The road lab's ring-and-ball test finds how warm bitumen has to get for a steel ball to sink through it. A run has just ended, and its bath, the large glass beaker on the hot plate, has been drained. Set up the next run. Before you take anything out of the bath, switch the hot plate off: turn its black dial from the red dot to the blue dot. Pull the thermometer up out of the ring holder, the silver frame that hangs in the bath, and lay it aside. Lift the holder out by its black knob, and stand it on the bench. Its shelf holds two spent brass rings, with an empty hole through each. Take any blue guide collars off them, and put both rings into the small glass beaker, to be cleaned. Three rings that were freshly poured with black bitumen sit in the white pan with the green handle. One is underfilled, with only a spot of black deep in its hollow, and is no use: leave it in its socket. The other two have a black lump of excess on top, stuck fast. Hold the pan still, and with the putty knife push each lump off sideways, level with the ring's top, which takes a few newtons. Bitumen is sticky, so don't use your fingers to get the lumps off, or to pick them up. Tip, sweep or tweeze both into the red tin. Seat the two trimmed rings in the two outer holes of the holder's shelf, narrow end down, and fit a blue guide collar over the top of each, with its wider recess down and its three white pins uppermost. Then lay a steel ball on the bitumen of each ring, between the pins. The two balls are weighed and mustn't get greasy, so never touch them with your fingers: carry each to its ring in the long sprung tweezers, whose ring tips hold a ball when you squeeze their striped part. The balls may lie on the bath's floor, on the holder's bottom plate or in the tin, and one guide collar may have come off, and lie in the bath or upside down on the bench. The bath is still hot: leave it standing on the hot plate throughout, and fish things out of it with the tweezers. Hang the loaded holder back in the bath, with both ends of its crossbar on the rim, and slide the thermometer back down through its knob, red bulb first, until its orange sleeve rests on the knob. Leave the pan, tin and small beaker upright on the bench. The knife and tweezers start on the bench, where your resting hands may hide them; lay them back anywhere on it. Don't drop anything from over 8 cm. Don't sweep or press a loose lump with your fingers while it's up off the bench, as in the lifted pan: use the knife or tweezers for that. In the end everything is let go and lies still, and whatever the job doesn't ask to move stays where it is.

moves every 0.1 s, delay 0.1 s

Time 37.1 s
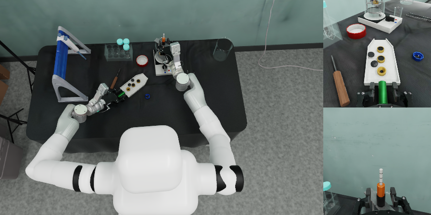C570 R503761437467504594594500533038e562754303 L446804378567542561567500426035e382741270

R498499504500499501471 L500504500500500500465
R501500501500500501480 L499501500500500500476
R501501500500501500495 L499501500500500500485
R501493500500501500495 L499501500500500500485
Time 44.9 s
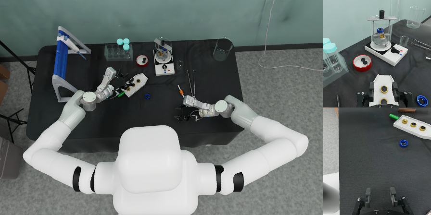C570 R520794346420559513516500599038e617711288 L463778396563534569574500432035e384735284

L545468543504495497506
L547475545504496496506
L548484547504495496505
L549492547503495497500
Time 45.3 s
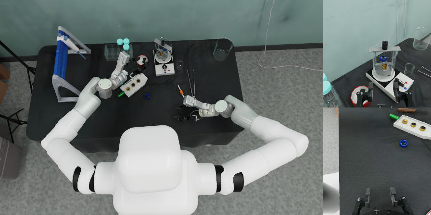C570 R520794346420559513516500599038e617710288 L480766414559526576579500439041e398741298

L548498544502496498500
L544500542503496498500e556507532
L532502530502497498500e544505521
L522503519
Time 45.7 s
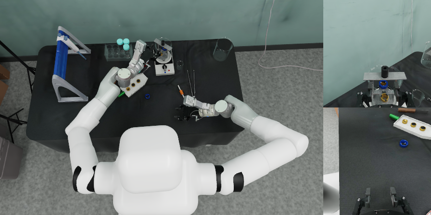C570 R520794346420559513516500599038e617710288 L496765429556521580582501443041e415744309

L508503509
L503502503
L500504500
L501503499
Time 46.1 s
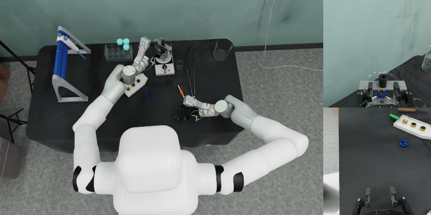C570 R520794346420559513516500599038e617710288 L499765432556521581582499443041e421744312

L501503499
L501503499
L501503499
L501504499
L501504499
L500503499
L500503499
L500503499
L500503499
L500503499
L500503499
L500502500
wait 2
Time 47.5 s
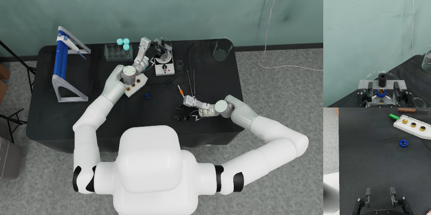C570 R520794346420559513516500599038e617710288 L499766432555521581582500443041e422744312

hold
L505503508
L511506515
L513504517
L512502517
L506500511501499500460
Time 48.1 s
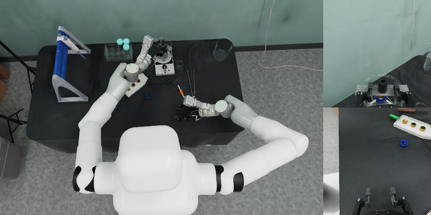C570 R520794346420559513516500599038e617710288 L504768438556521580582499443041e428742315

L502499504501499500460
L500500501500500500470
L500500500500500500483
L500500500500500500483
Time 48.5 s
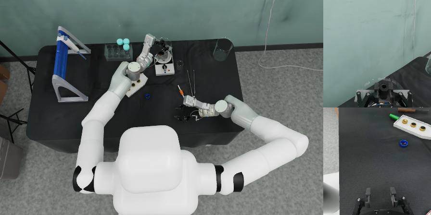C570 R520794346420559513516500599038e617710288 L504768439555521581583500444018e431741317

L500500500500500500483
L501494501
L503487503
L503472503
L502458502
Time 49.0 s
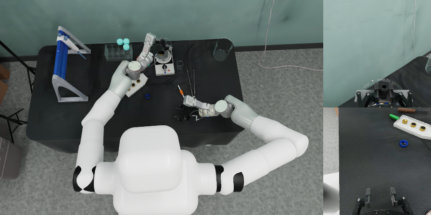C570 R520794346420559513516500599038e617710288 L505766439555522581583500444018e431740317

L500450502
L499450502
L499451501
L499452501
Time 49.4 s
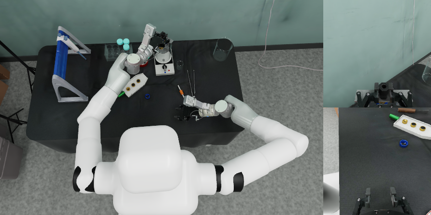C570 R520794346420559513516500599038e617710288 L505750439555522580583500444018e427736319

L496455498504500495490
L493457496507500491490
L492471490505502492490
L493482485503504495490
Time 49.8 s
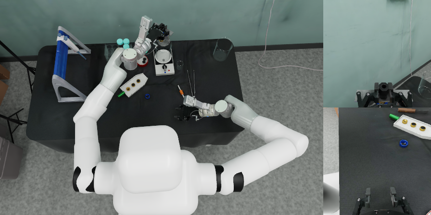C570 R520794346420559513516500599038e617710288 L503733437558513581582496442018e422735318

L495495473501508497490
L497504464500511498490
L496513451499515499490
L496516442499517499490
